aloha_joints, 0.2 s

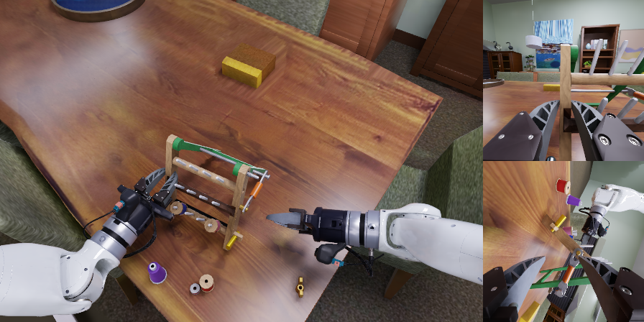R joints 4 -65 -63 -74 -38 -13 -60, 429 35 115, -4 95 -31, -38 27 89, 55. L joints 18 -10 48 -109 -51 -56 41, 453 300 148, 97 -22 2, -22 -97 0, 16. Camera 84 6 804, 56 18 -81, 30 -95 0
[0.309, -0.178, 0.836, -1.898, -0.899, -0.986, 0.712, 0.19, 0.064, -1.129, -1.092, -1.289, -0.669, -0.220, -1.043, 0.67]

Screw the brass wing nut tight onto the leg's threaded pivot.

[0.309, -0.178, 0.836, -1.898, -0.899, -0.986, 0.712, 0.00, 0.101, -1.147, -1.114, -1.285, -0.729, -0.216, -1.044, 0.68]
